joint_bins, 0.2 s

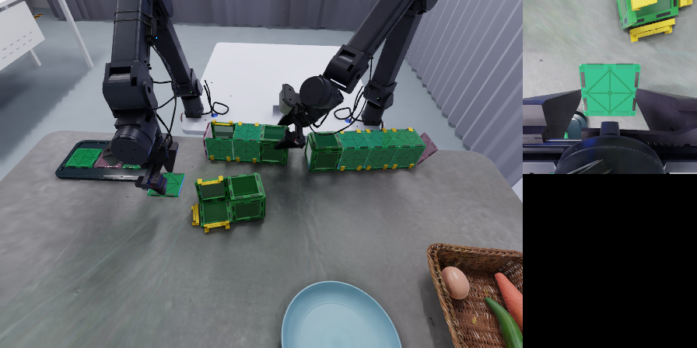R joints 3 110 80 -60 3 93, 356 -282 59, 0 1 -100, 100 2 0, 70. L joints -47 87 46 -15 28 37, 183 -11 77, -3 -67 -74, 100 -3 -2, 81. Camera 787 -32 560, -69 -3 -73, -5 100 1

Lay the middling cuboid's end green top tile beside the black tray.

127 133 125 136 129 124 146 128 128 128 128 128 128 145
